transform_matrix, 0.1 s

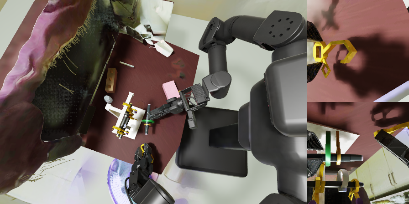R 385 4 120, 78 43 -46, 49 4 87, 14. L 394 155 56, 13 -62 -78, 71 61 -36, 34. Camera 348 126 859, 4 -25 -97, -99 -17 0
right matrix: -0.392 0.489 0.779 0.385 0.903 0.041 0.428 0.004 0.178 0.871 -0.458 0.120; gripper: 0.014
left matrix: -0.692 0.710 0.135 0.394 0.503 0.607 -0.616 0.155 -0.519 -0.358 -0.776 0.056; gripper: 0.034

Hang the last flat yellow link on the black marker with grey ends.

right matrix: -0.390 0.494 0.777 0.384 0.903 0.039 0.428 0.003 0.180 0.869 -0.461 0.119; gripper: 0.000
left matrix: -0.873 0.471 0.127 0.416 0.286 0.704 -0.650 0.166 -0.395 -0.531 -0.749 0.065; gripper: 0.000
